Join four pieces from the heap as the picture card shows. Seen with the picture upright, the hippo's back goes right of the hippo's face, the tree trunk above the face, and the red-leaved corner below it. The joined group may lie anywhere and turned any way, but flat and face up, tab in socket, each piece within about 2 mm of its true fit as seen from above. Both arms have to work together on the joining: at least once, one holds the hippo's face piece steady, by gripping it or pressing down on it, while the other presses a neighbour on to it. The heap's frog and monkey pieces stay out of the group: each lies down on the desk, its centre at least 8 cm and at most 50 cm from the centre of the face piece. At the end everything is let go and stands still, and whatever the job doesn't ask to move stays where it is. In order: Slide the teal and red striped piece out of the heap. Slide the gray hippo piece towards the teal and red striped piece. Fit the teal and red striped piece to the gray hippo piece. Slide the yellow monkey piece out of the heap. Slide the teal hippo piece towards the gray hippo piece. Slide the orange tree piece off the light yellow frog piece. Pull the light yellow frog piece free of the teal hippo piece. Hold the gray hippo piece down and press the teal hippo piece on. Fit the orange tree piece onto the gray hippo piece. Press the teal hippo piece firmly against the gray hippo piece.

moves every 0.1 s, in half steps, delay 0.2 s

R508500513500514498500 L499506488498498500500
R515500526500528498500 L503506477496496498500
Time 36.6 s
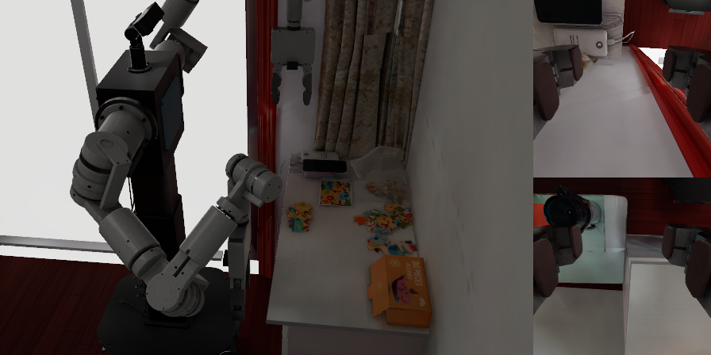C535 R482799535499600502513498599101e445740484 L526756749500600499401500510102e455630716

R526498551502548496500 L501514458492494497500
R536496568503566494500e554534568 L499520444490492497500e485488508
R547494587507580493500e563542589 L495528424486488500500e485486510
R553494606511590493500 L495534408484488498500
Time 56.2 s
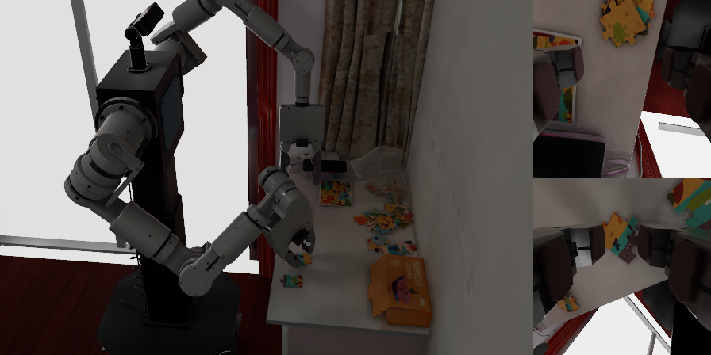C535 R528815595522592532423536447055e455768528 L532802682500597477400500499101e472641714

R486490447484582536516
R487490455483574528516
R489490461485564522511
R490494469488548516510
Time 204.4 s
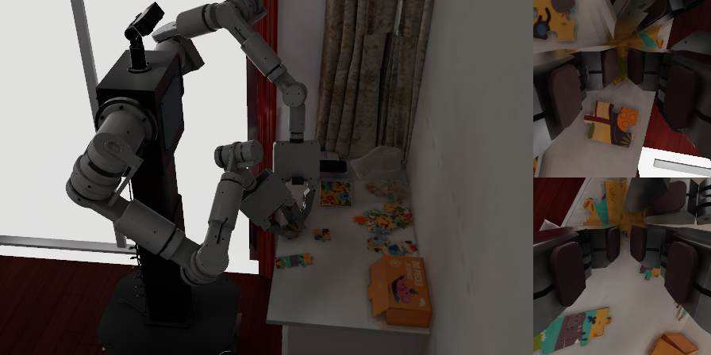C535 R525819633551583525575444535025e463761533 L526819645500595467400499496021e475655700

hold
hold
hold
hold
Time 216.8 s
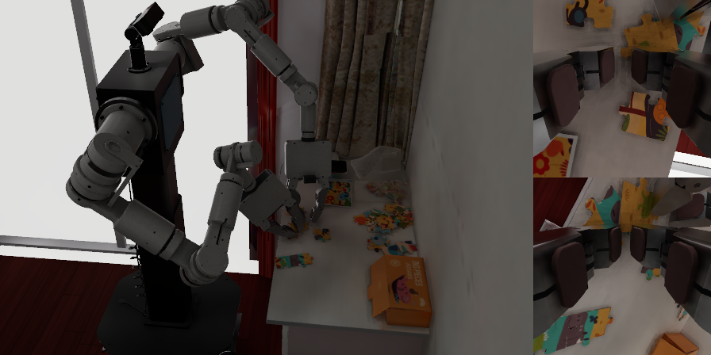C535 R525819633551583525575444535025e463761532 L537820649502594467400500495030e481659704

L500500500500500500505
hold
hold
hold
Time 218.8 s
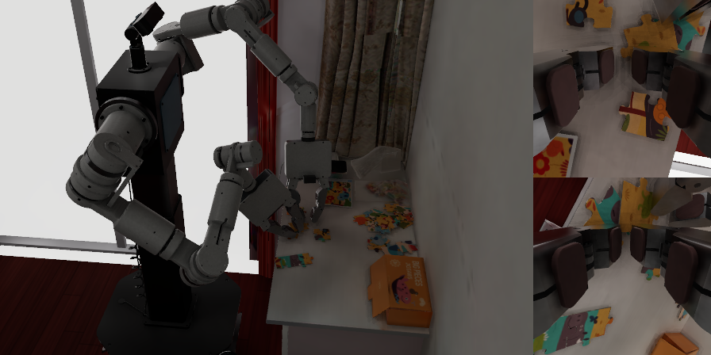C535 R525819633551583525575444535025e463761532 L537820649502594467400500495028e481659704

L500500500500500500506
hold
hold
L500500500500500500507
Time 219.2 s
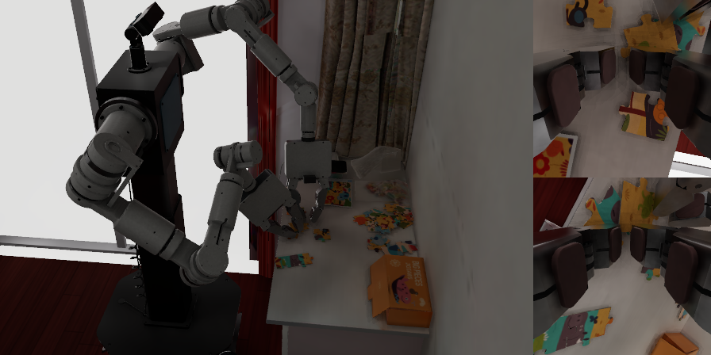C535 R525819633551583525575444535025e463761532 L537820649502594467400500495024e481659704

hold
hold
L500500500500500500507
hold
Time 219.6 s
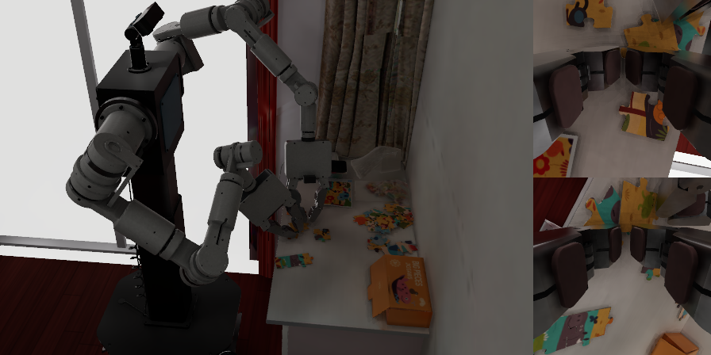C535 R525819633551583525575444535025e463761532 L537820649502594467400500495026e481659704

hold
L500500500500500500506
hold
hold
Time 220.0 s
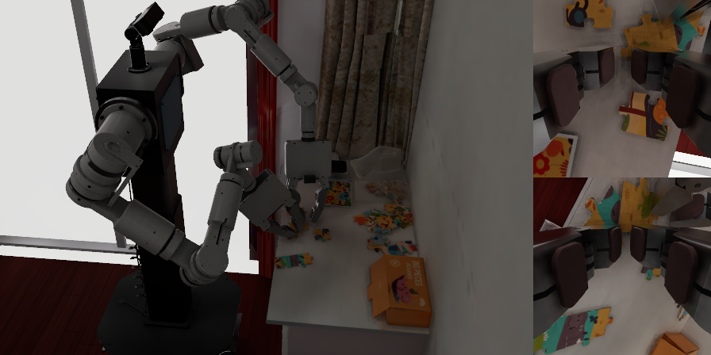C535 R525819633551583525575444535025e463761532 L537820649502594467400500495030e481659704

L500500500500500500505
hold
hold
hold
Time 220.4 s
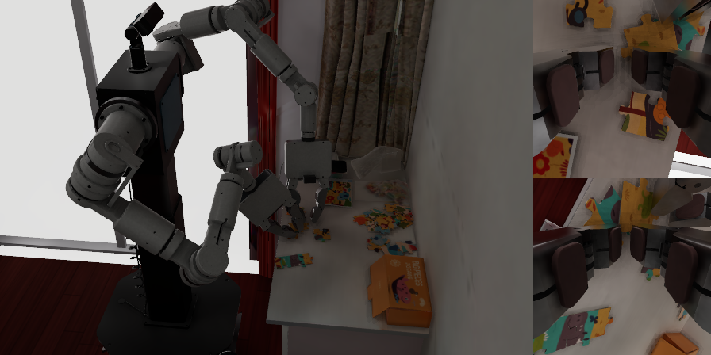C535 R525819633551583525575444535025e463761532 L537820649502594467400500495027e481659704

L500500500500500500506
hold
hold
L500500500500500500507
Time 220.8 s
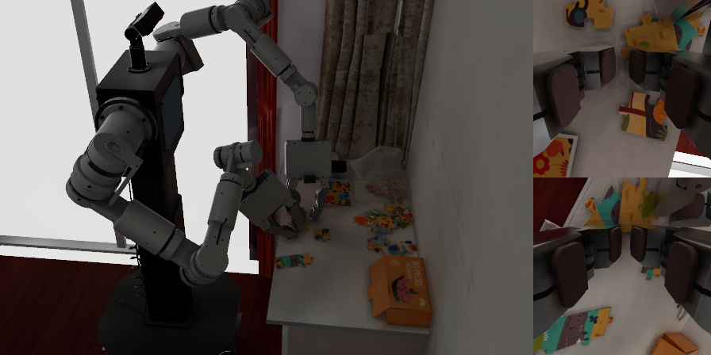C535 R525819633551583525575444535025e463761532 L537820649502594467400500495024e481659704

hold
hold
L500500500500500500507
hold
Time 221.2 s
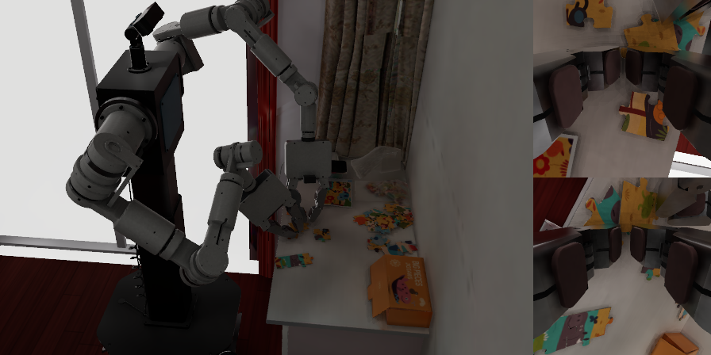C535 R525819633551583525575444535025e463761532 L537820649502594467400500495025e481659704

hold
L500500500500500500505
hold
hold
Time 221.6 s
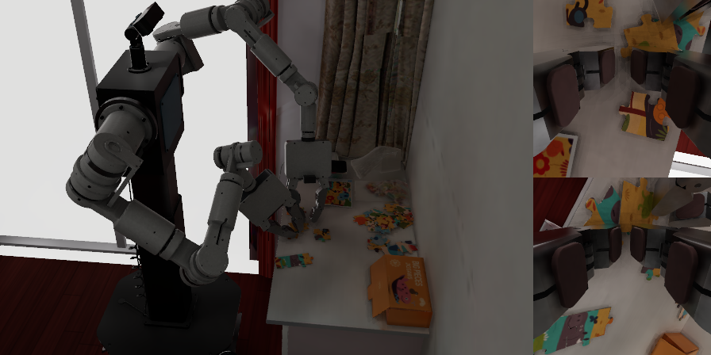C535 R525819633551583525575444535025e463761532 L537820649502594467400500495030e481659704

hold
L500500500500500500507
hold
hold
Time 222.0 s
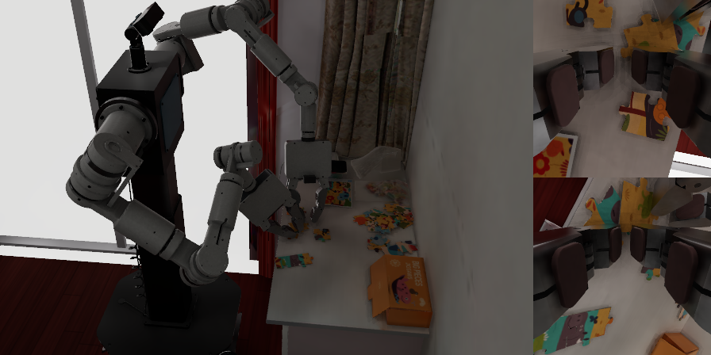C535 R525819633551583525575444535025e463761532 L537820649502594467400500495029e481659704

L500500500500500500507
hold
hold
L500500500500500500507
